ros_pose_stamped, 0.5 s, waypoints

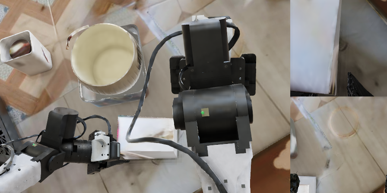R 374 -193 297, 56 -1 -83, 0 -100 1, 93. L 233 32 53, 4 -78 -62, -99 -10 6, 34. Camera 146 -198 861, 28 21 -93, 6 -98 -20
right_pose: {position: {x: 0.3743, y: -0.1933, z: 0.2967}, orientation: {x: 0.956, y: 0.000, z: 0.294, w: 0.003}}
right_gripper: {position: 0.0931}
left_pose: {position: {x: 0.2329, y: 0.0324, z: 0.0526}, orientation: {x: 0.677, y: -0.596, z: 0.303, w: 0.310}}
left_gripper: {position: 0.0345}

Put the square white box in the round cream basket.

right_pose: {position: {x: 0.3743, y: -0.1932, z: 0.2969}, orientation: {x: 0.956, y: 0.001, z: 0.294, w: 0.004}}
right_gripper: {position: 0.0940}
left_pose: {position: {x: 0.2339, y: 0.0323, z: 0.0525}, orientation: {x: 0.676, y: -0.596, z: 0.304, w: 0.308}}
left_gripper: {position: 0.0000}
